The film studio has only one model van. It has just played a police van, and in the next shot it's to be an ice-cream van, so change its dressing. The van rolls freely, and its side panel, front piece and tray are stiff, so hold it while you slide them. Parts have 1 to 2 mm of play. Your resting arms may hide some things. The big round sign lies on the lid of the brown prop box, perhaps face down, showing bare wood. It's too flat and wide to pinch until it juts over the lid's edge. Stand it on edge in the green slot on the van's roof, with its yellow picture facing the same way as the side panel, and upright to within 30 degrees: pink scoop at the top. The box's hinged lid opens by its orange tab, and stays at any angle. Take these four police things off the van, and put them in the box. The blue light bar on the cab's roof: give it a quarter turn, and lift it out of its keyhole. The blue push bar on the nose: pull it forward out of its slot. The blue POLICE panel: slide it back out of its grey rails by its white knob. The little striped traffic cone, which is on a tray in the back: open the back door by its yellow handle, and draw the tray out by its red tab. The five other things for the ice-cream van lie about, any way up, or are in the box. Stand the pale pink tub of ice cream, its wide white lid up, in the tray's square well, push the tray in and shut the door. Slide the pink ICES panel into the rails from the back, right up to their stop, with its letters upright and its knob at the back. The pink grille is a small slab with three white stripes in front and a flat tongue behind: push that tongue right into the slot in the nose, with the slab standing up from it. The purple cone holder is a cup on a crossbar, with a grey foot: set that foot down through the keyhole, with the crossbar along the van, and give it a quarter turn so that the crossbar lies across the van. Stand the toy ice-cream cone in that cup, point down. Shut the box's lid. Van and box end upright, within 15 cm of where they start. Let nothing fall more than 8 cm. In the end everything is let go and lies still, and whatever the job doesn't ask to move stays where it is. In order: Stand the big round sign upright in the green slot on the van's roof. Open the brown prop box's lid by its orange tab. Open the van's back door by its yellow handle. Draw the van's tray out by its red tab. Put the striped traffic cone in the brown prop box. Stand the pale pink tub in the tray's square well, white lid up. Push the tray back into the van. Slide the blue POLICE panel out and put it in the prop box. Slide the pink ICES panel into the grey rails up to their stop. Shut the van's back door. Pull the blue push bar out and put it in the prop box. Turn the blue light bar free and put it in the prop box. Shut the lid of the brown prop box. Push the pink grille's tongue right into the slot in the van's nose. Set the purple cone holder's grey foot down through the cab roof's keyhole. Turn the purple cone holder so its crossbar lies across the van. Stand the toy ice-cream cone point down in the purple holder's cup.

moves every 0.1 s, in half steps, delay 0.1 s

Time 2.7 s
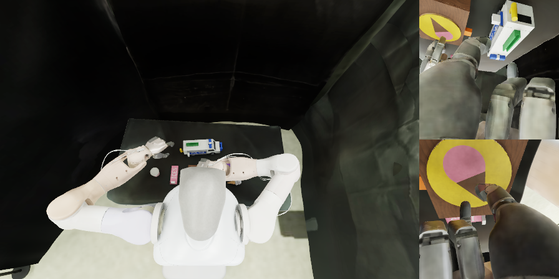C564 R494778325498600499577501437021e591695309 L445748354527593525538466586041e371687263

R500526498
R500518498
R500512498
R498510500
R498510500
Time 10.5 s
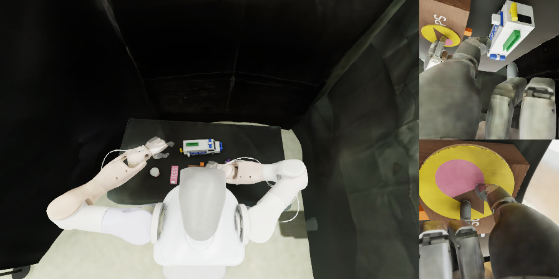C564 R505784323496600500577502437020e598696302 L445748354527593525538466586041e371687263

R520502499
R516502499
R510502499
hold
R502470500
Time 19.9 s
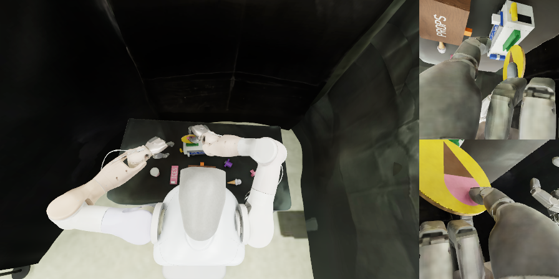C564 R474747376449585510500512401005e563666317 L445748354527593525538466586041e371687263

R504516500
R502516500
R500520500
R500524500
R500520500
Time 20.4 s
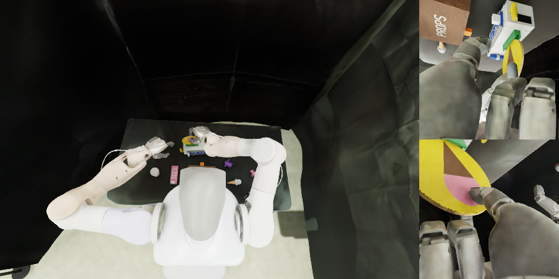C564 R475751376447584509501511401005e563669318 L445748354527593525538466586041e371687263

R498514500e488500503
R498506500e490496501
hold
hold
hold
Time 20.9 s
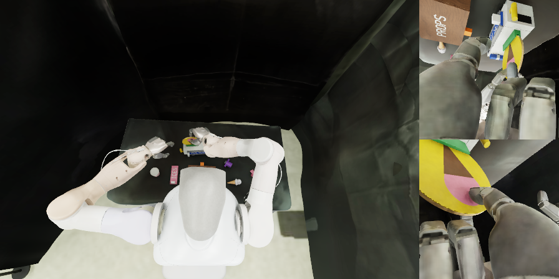C564 R475754376447584509501511401004e562670318 L445748354527593525538466586041e371687263

R500500500500502500528
R500500500500502500528
R500500500500500500517
hold
hold
hold
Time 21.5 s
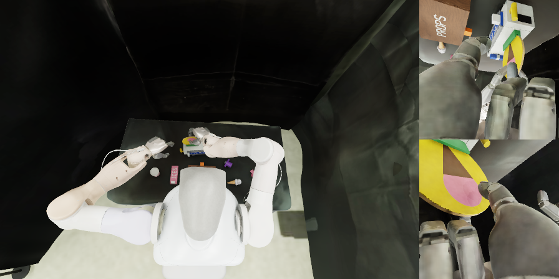C564 R475754376447584509500511401028e562669318 L445748354527593525538466586041e371687263

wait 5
R510484497
R520470497
R536458490496502500500
R547452479490504501500
R564470459474510501505
R577494438458514502505
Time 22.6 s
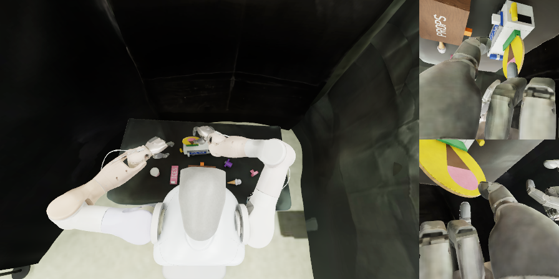C564 R484745371447585504498503400029e571663313 L445748354527593525538466586041e371687263

R567516436448516499507
R555530439440518493505
R539552444442520493505
R527572450446520493500
R516590455454518496505e471524528
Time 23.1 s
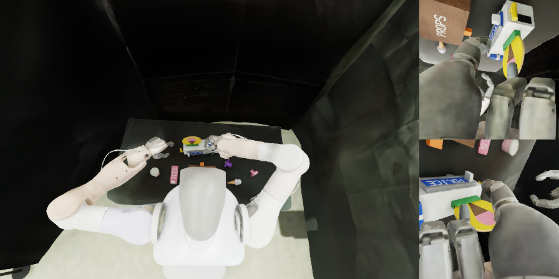C564 R499754355448580469480453414038e581664308 L445748354527593525538466586041e371687263

R506598464466518500500e464532534
R502600466470518500500
R502602464470518502500
R503580472476514501500
R501558480482510501500e477530517
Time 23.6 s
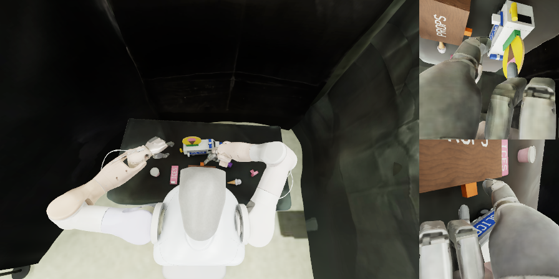C564 R502781345441567455466429438041e575675316 L445748354527593525538466586041e371687263

R499528490490504501500e480510509
R498504496
hold
hold
R486506499
R472512497
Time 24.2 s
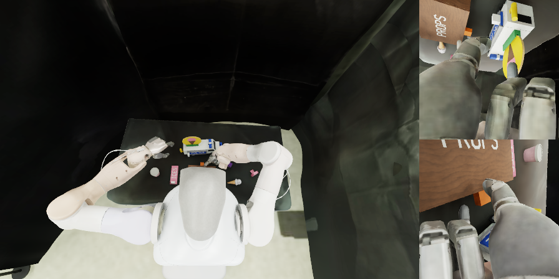C564 R502786344440564452465425444041e573679318 L445748354527593525538466586041e371687263

R466516498
R462518498
R470514498e462502510
R480508499e468496508
R490502501502500500490
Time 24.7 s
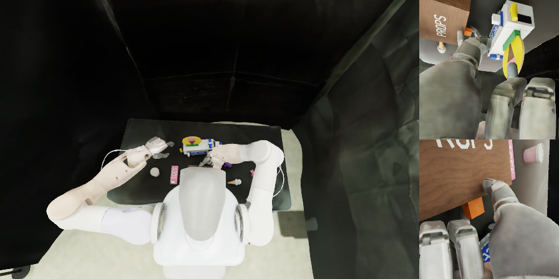C564 R493790343440564452465425444041e565682320 L445748354527593525538466586041e371687263

R498502500502500500490
hold
hold
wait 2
R500490500498498502500
R500478500496496504500
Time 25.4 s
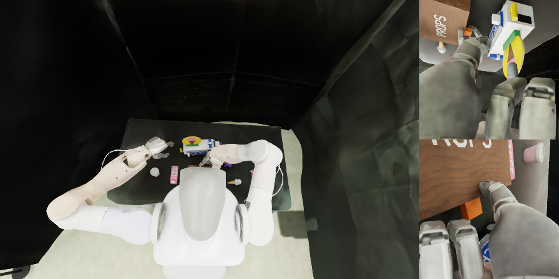C564 R492790343440564452465425444033e564681321 L445748354527593525538466586041e371687263

R502466500496494508500
R502458498497490510500
R504446494497488510500
R503438490497486510500
R501432482497486510500
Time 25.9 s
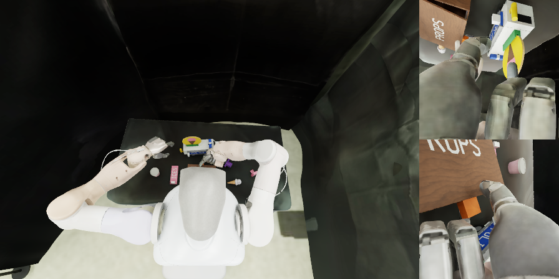C564 R493779342440557445476421444033e569676318 L445748354527593525538466586041e371687263

R501426474496486508500
R502428466500486506500
R502434462502486504500
R502440454500486504500e513452473
R501444448500486504500e510452471
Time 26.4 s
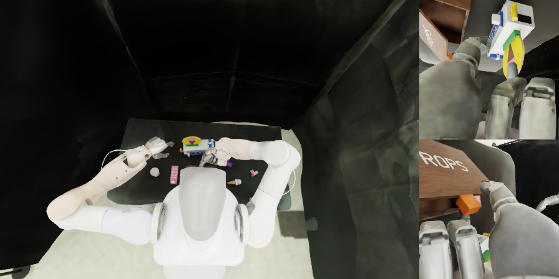C564 R493762334444553437488419443033e574666313 L445748354527593525538466586041e371687263

R499450442500488504500
R499456436500490504500
R501466436498490502500
R499474436494490502500
R499482452494494502500
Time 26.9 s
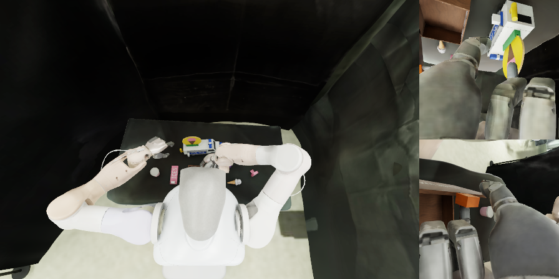C564 R493749316450551429498418443033e579656305 L445748354527593525538466586041e371687263

R500490470496496502500
R499496484
R500498496
hold
hold
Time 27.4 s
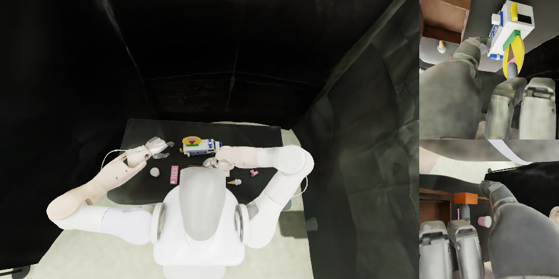C564 R493747310452548427501417445033e580654303 L445748354527593525538466586041e371687265

R509490516 L507520514492490494500
R518480531 L513540525481478489500
R527476557512500501507 L522556531473470487500
R534472580522500505507 L526568539471466486500
R531480598536502506516 L526570539469466484500
R528492611550502507514 L526570539469466484500
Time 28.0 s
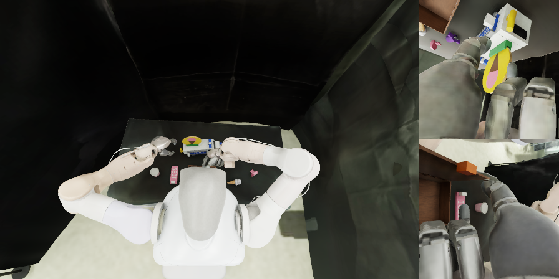C564 R498742322451553431502422438037e584653300 L448760362533593515514480597041e375685278

R528514611551500509519 L522556531477474489500
R528534607549500509514 L517540519481480491500
R525554599544502508516 L509520510490490495500
R523566593540502506511 L504504502
R520578583538500506514
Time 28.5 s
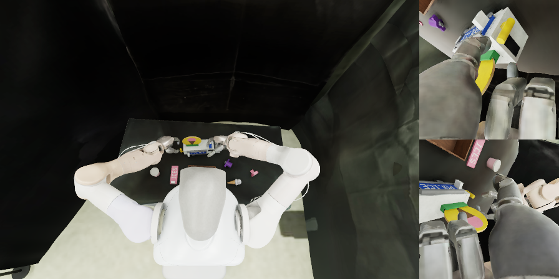C564 R506749355445576466506464407069e587661303 L453773369540591504491499600041e382688292

R520588575534500506511
R520594569532500504513
R518596567532500504509
R513576551524500505508
R508556534516500503505
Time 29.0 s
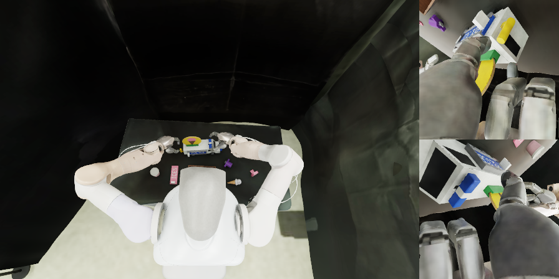C564 R512772375441580493507496400090e583679313 L453773369540591504491499600041e382688292

R503526518508500502500
R498506502
hold
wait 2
R492514498 L508518500
R482526499500498498500 L514534501502500502500
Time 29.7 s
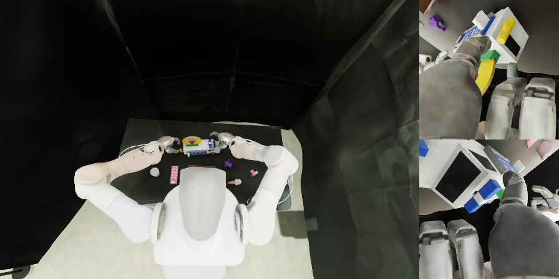C564 R512778378440580497507502400093e580686315 L453773369540591504491499600041e382689293

R478528499 L516540499
R480528499 L518538499
R488520499 L512526499
R492510500 L506514500
R496504500500502500460 L502506500500500500468
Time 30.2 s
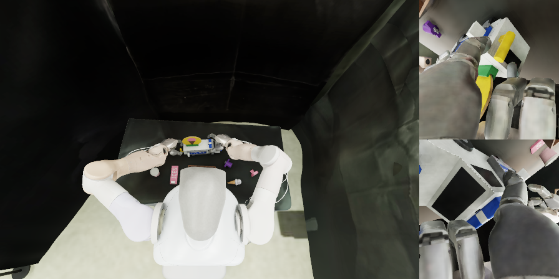C564 R508784378441580496508502400093e576690317 L457782369540592505491499600041e386692297

R500502500500502500460 L500502500500500500468
R502500502500500500484 L498500502500498500494
R500500502500500500484
R500500502500500500484
hold
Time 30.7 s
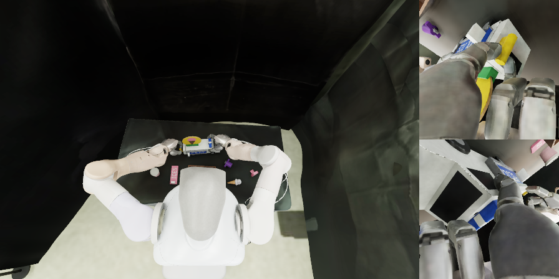C564 R507784378440580496508501400073e576691318 L457782369540592505491499600012e386692298

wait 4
L494500502500508500500
L486500507500516500500
L479500511500522500500
L475500515500526500500
L471500526500534500500
L470500532500540500500
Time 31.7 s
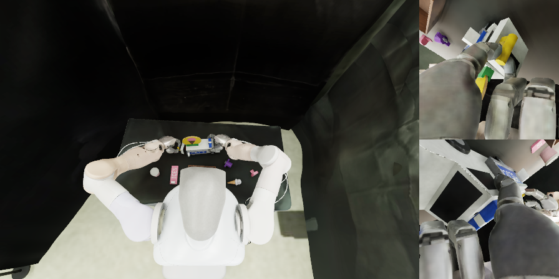C564 R507784378440580496508501400073e576691318 L452782372540591497511499599011e387692299

L474502535500540500500
L478502539502542502500
L488502531500532502500
L493502522500522500500
L495502512500512500500
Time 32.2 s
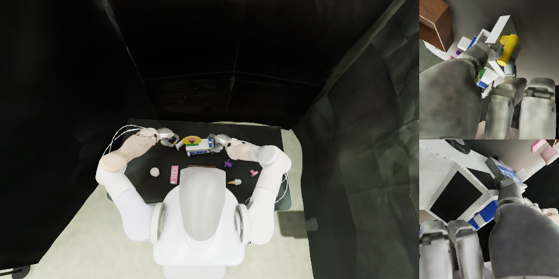C564 R507784379440580497507501400073e576691318 L447782381537591483545498589009e396696308

L498502504
hold
hold
hold
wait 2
L498500500500498502534
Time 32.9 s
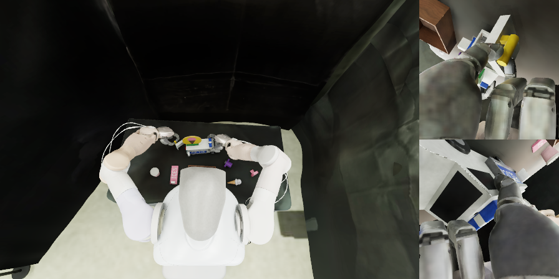C564 R507784379440580497507501400073e576691318 L447782382537591482548498588009e398697310

L498500500500498502534
L500500498500502500516
hold
hold
hold
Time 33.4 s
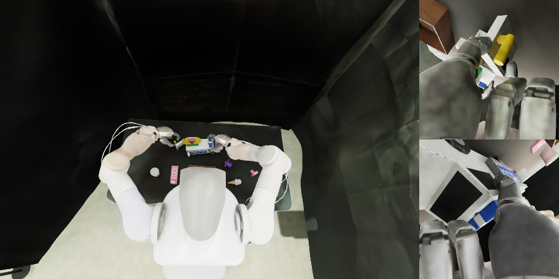C564 R507784378440580496508502400073e576691318 L446782382536592483547498588038e398696309

hold
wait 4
L504482498
L510464495
L505442490510496501500
L501428482522492501500
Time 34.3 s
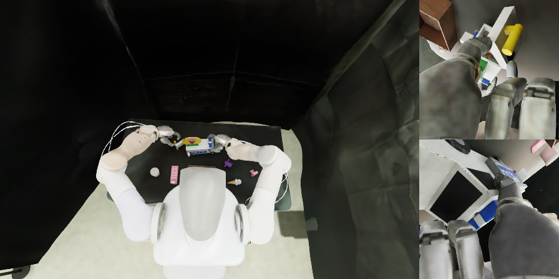C564 R507784378440580496508501400073e576691318 L448776381536592484547497588038e395693306

L485432475542482504495
L474440467560476507495
L470450462562474507491
L472462455560470507494
L496522456536476502489
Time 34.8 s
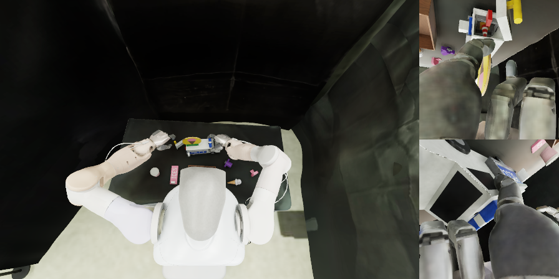C564 R507784378440580496508501400073e576691318 L444760372528589535532457584029e379686287

L518578459512486495491
L543592488511518487490
L561588519515546481493
L557568519513544485500
L545548514509534487500e540566540
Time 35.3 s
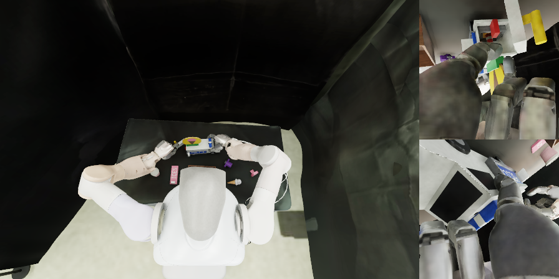C564 R507784378440580496508501400073e576691318 L452778370542577547535438571010e383695294

L522524507504518494500e517544511
L506510498
hold
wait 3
L489500511
L475500523
